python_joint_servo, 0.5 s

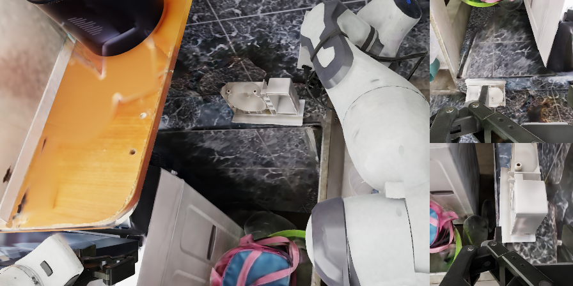R joints 1 46 9 -77 45 123 72, 742 26 352, 4 69 -73, 100 -3 3, 71. L joints 2 -89 10 -167 9 105 3, 241 274 589, 46 1 -89, 1 100 2, 88. Camera 165 -197 1218, 39 41 -83, 17 -91 -37
right.servo_j([0.018, 0.807, 0.159, -1.348, 0.777, 2.152, 1.258])
right.gripper.move(0.071)
left.servo_j([0.026, -1.558, 0.173, -2.909, 0.160, 1.836, 0.060])
left.gripper.move(0.088)

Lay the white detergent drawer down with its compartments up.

right.servo_j([0.027, 0.851, 0.165, -1.289, 0.792, 2.157, 1.298])
right.gripper.move(0.070)
